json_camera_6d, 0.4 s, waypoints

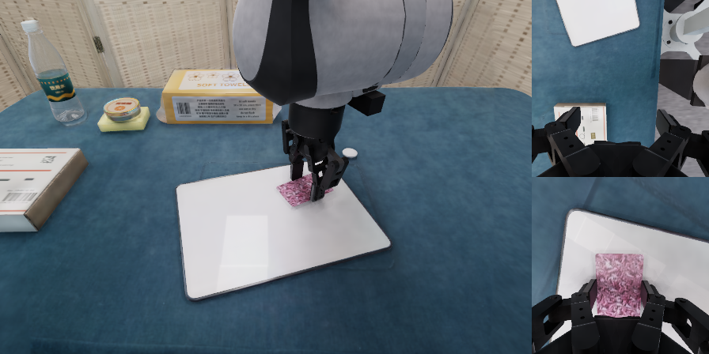R 68 8 482, -1 76 65, 49 57 -66, 49. L -251 -123 205, 1 79 62, -2 62 -79, 85. Camera 342, 0 -76 -65
{"right": {"position": [0.068, 0.008, 0.482], "rotation": [0.874, -0.312, 0.373, 0.486, 0.572, -0.661], "gripper": 0.049}, "left": {"position": [-0.251, -0.123, 0.205], "rotation": [1.000, 0.002, -0.024, -0.020, 0.618, -0.786], "gripper": 0.085}}

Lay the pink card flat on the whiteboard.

{"right": {"position": [0.068, 0.008, 0.482], "rotation": [0.873, -0.314, 0.372, 0.487, 0.572, -0.660], "gripper": 0.070}, "left": {"position": [-0.251, -0.123, 0.205], "rotation": [1.000, 0.002, -0.024, -0.020, 0.618, -0.786], "gripper": 0.085}}
